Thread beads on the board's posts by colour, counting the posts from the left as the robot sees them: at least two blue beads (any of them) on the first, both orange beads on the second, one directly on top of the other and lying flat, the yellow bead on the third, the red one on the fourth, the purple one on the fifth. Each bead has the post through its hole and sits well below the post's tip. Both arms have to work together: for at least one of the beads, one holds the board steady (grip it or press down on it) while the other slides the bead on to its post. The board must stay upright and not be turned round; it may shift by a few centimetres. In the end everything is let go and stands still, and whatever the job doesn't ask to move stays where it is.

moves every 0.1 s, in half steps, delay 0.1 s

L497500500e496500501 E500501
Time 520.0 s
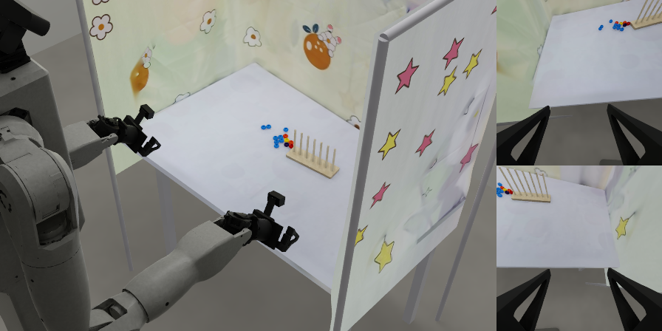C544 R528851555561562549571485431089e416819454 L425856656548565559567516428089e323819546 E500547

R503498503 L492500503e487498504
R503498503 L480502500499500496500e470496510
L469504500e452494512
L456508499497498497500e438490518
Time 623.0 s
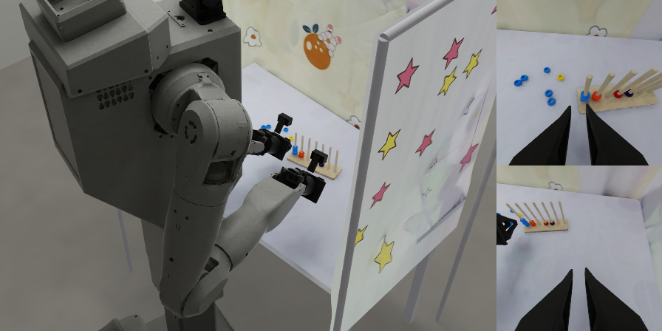C544 R554855602545567559579500439019e463816484 L536876670553562559574500433023e409817599 E500547

L468504570499512506500
L479514567497516505500
L488512558497514505500
L506516563499514506500
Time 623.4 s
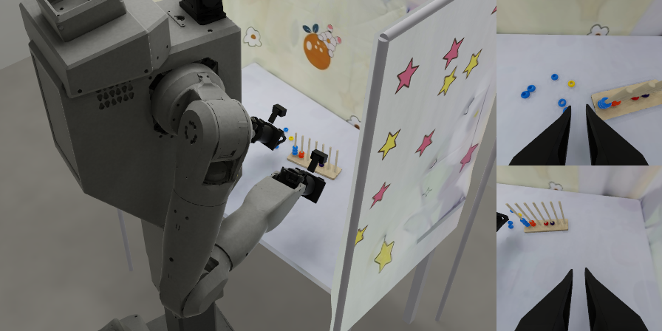C544 R554855602545567559579500439019e463816484 L531877681557564552567500426023e405815610 E500547

L526516556498514503500
L532512555498512503500
L520506536499506502500
L520508522
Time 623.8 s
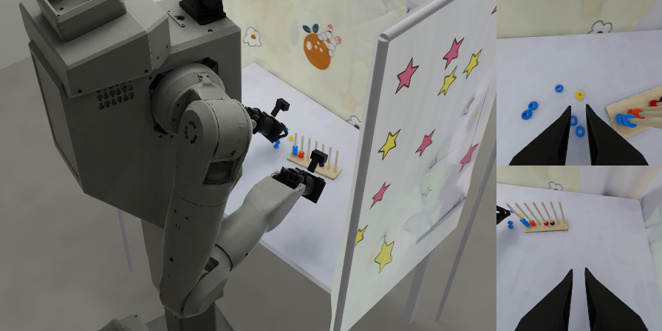C544 R554855602545567559579500439019e463816484 L534880692560566546561501420023e408813620 E500547

L523512512
L524516508499502502500
L525510506
L523502509
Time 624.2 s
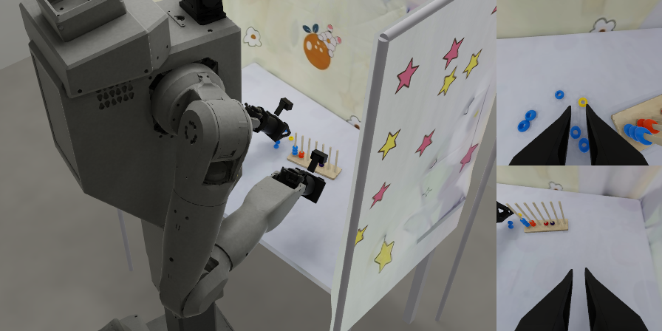C544 R554855602545567559579500439019e463816484 L537882694559567545560501420023e412813623 E500547

L519504507
L512506500
L510510495498502499507
L509514494498502499507
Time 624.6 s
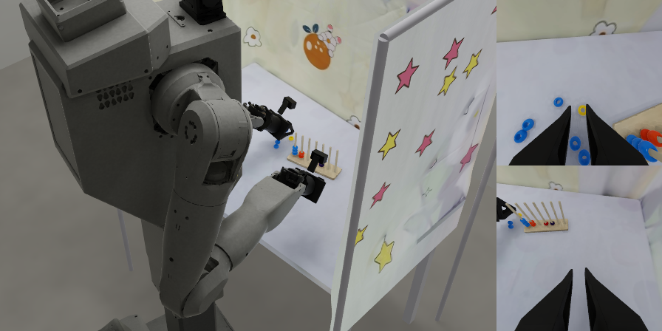C544 R554855602545567559579500439019e463816484 L540883696560567544559500419025e415813624 E500547

L508516495
L507510497
L508504495
L507500497
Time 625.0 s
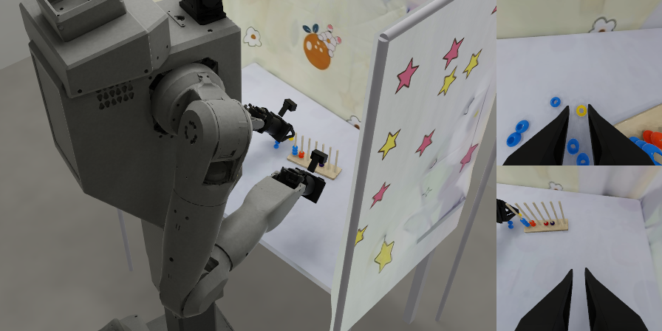C544 R554855602545567559579500439019e463816484 L540885696560567544559500419029e416814624 E500547

L505502496
L505502496
L504502498
hold
hold
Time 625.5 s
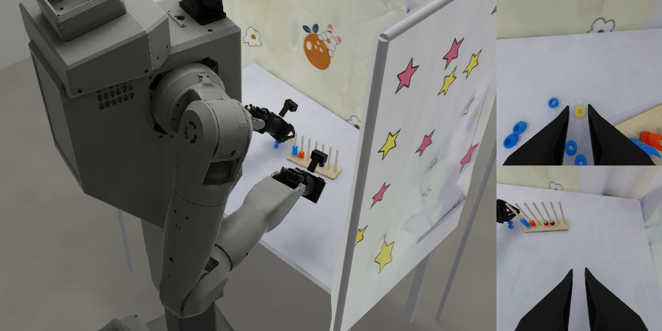C544 R554855602545567559579500439019e463816484 L541885696560567544559500419029e417814624 E500547

hold
L497510501
L496518500
L496524500
L498522499
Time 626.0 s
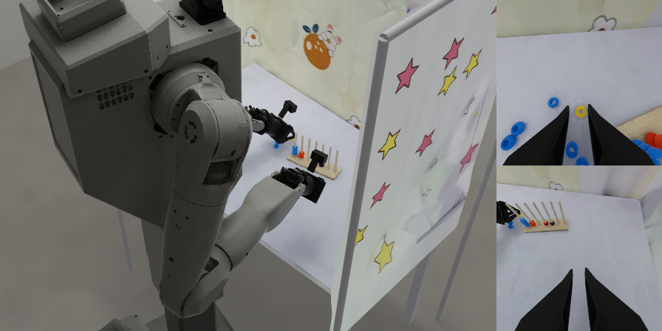C544 R554855602545567559579500439019e463816484 L540887696560567544559500419029e417814624 E500547

L501514498
L502506501
L502502501500500500487
L502500501500500500487
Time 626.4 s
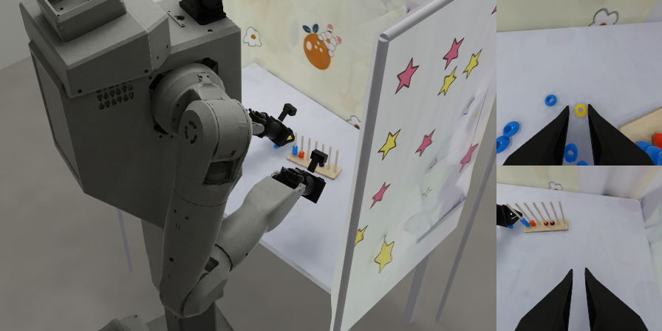C544 R554855602545567559579500439019e463816484 L540889696560567544559500419026e418814624 E500547

L500500500500500500493
hold
hold
hold
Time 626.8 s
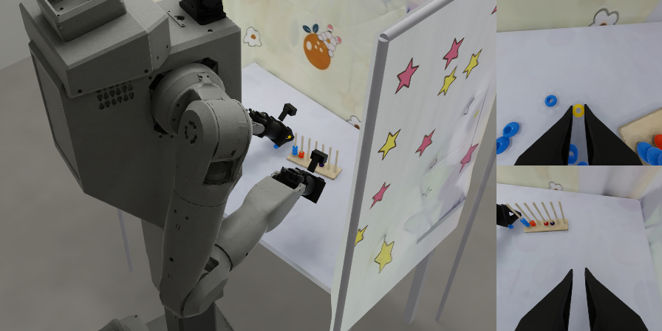C544 R554855602545567559579500439019e463816484 L540889696560567544559500419017e418814624 E500547

L497470498
L493440496
L494410482502494497500
L484408481505486496500
L487420452503484495500
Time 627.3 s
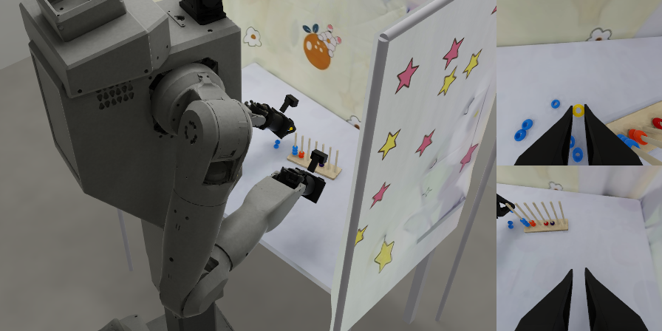C544 R554855602545567559579500439019e463816484 L541876695559565547561501421017e414814622 E500547

L497428432501486494500
L506438414500488493500
L508440415501486494500
L509456421503486495500
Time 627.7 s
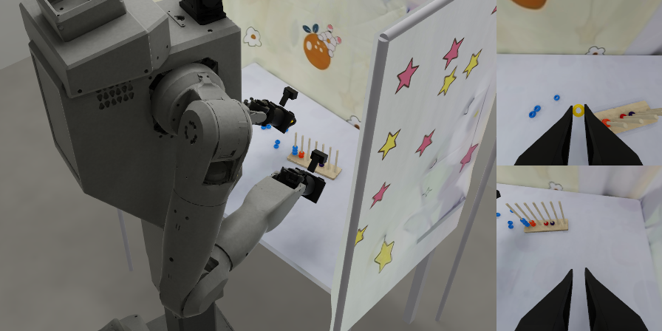C544 R554855602545567559579500439019e463816484 L540861684556561556570501428017e411816611 E500547

L515468422500490496500
L512480435500492496500
L513494452501494498500
L517508466
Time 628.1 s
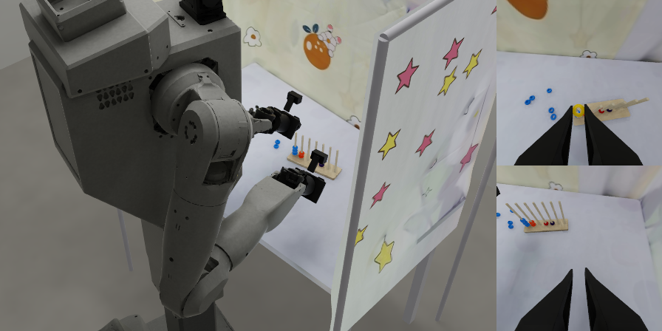C544 R554855602545567559579500439019e463816484 L543855670554559560574500433017e412818600 E500547

L517510473
L514512478
L509506489
L512504500
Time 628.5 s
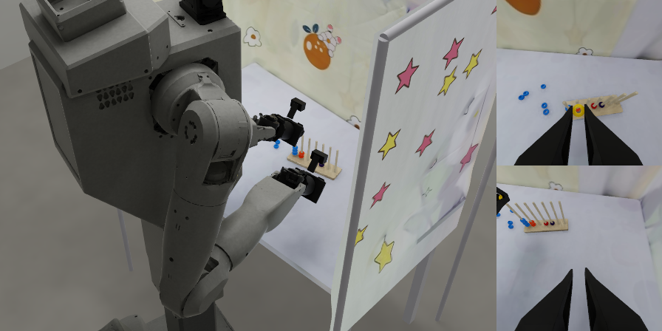C544 R554855602545567559579500439019e463816484 L546857665553559560575500434017e414818596 E500547

L510506506
L513508506
L514506504
L513506501
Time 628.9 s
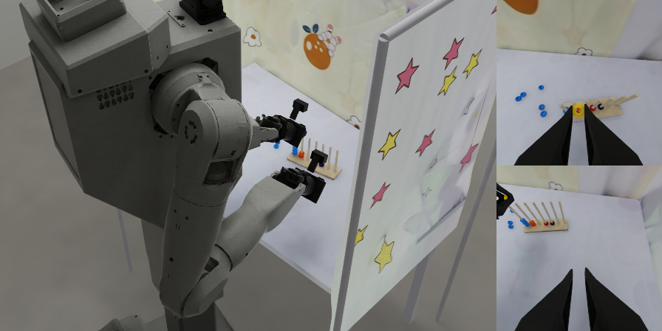C544 R554855602545567559579500439019e463816484 L547858665553559561575501434017e416819596 E500547

L512506503
L509504501
L503502502
hold
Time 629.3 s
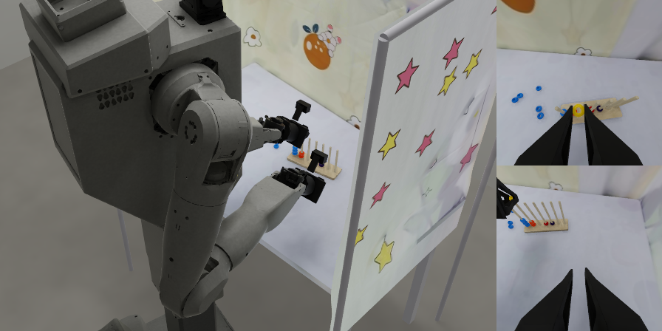C544 R554855602545567559579500439019e463816484 L549859666553559561575501434017e418819597 E500547

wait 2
L506504501
L512506500
L516508501
L517506499
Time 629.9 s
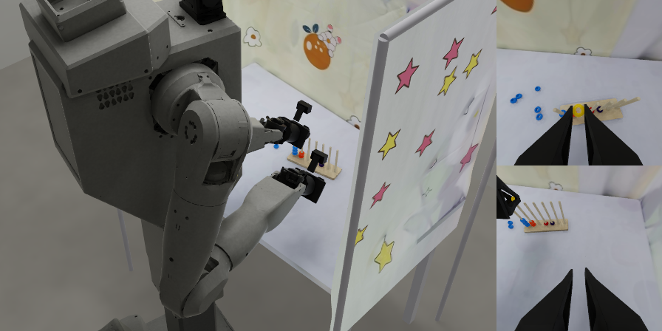C544 R554855602545567559579500439019e463816484 L550860666553559561575501434017e419819597 E500547

L514506500
L513506501
L509504501
L504500500
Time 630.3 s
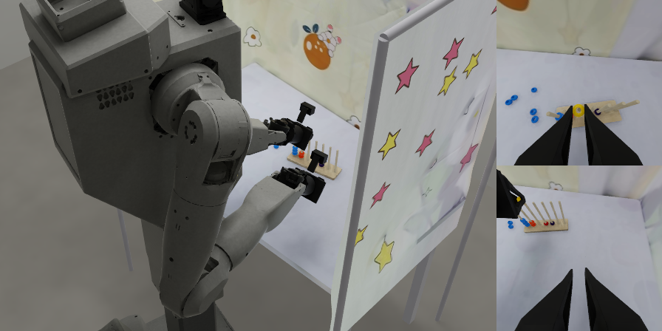C544 R554855602545567559579500439019e463816484 L553861666553559561575501434017e422819597 E500547

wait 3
L501504498
L501508498
L501522498
L501532498
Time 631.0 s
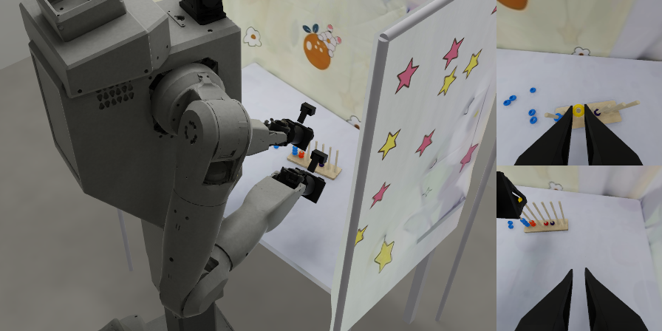C544 R554855602545567559579500439019e463816484 L553862666553559561575501434017e422819597 E500547

L500546500
L500556500
L498538499
L498534499
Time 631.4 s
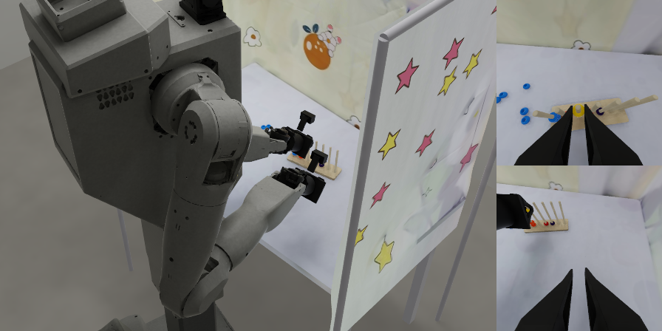C544 R554855602545567559579500439019e463816484 L553871666553559561575501434017e424819598 E500547

L500532500
L500536500
L500528500
L500520500
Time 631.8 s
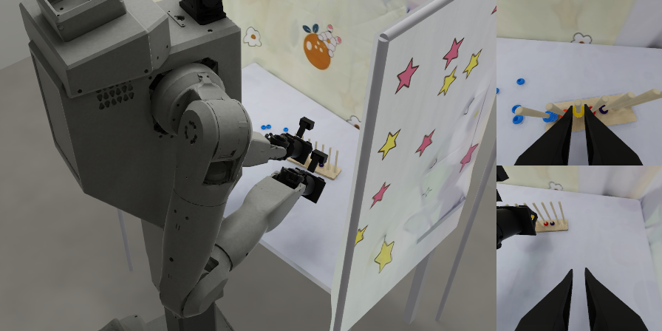C544 R554855602545567559579500439019e463816484 L553877666553559561575501434017e425819598 E500547

L503516499
L500518500
L500516500
L502516501
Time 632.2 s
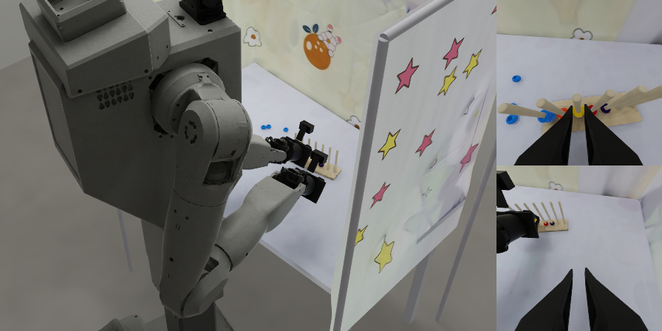C544 R554855602545567559579500439019e463816484 L553880666553559561575501434017e425819598 E500547

L498508503500498500507
L495502504500498500507
L495500504
L494502501
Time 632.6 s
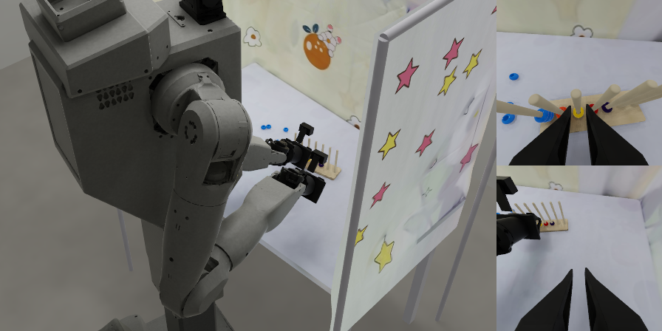C544 R554855602545567559579500439019e463816484 L553882666553559561575501434023e426819598 E500547

L496502502
L497502501
hold
L496500502
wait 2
L486492484
L472484469
L457476452
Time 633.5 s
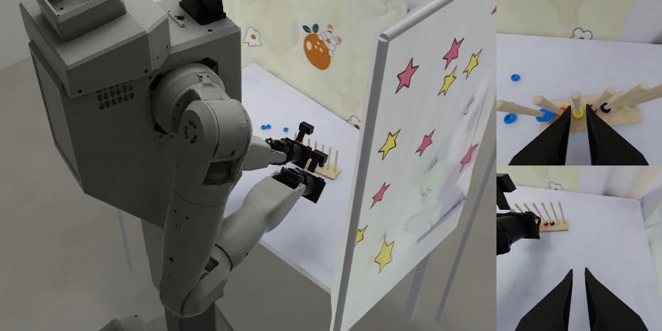C544 R554855602545567559579500439019e463816484 L553880665553558562576500435023e424819597 E500547

L447478446
L453478450
L445464445496498502500
L432450439495492504500
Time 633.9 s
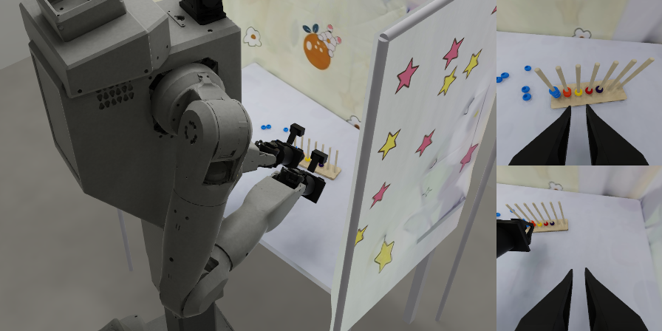C544 R554855602545567559579500439019e463816484 L544874656552559561576500435023e414818590 E500547

L435450441496492502500
L447466446495494504500
L470484469e479490459
L489496488e492496474
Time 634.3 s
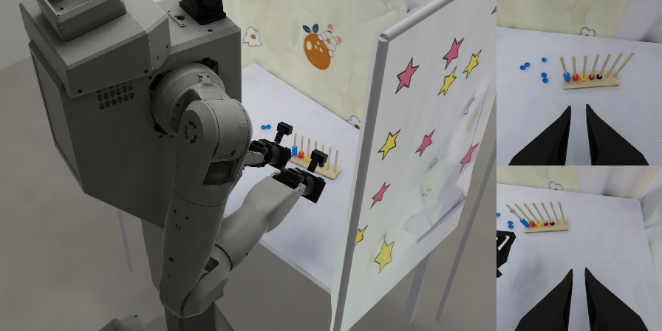C544 R554855602545567559579500439019e463816485 L533866646548562563579501439023e404816582 E500547

L500500496
hold
hold
hold
